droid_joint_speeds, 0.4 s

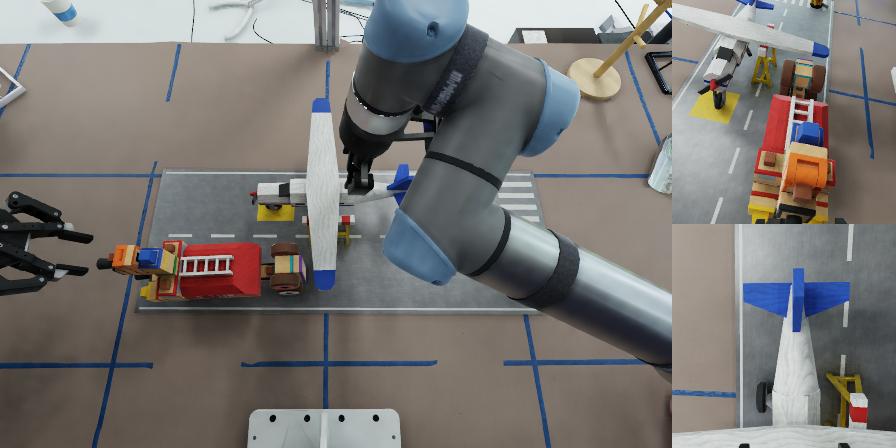R joints 39 -43 95 -95 113 154, 510 -49 190, 10 13 -99, -100 -1 -10, 61. L joints -49 -85 -109 -157 -137 -4, 360 349 210, 1 -62 -79, -98 -16 11, 49. Camera 226 -18 691, 35 -1 -94, -1 -100 1

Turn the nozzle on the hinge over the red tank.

[0.00, 0.00, 0.00, 0.00, 0.00, 0.00, 0.30, 0.00, 0.00, 0.01, -0.01, 0.00, 0.01, 0.45]
